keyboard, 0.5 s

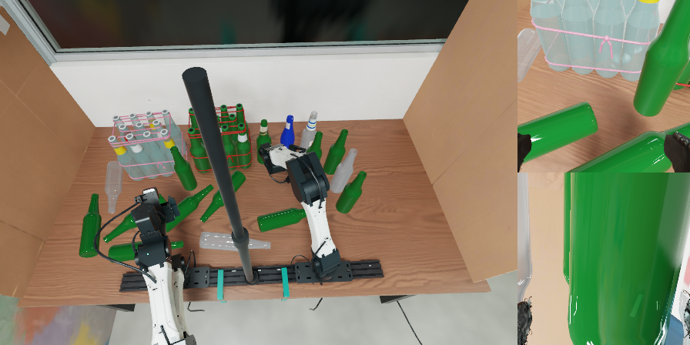R 204 873 643, 90 21 39, -42 10 90, 91. L -359 796 400, -31 43 85, 94 1 34, 90. Camera 1008, -1 84 55, 100 1 0

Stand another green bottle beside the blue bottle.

R> a51 r25 s25 k1 q1 j3 x1
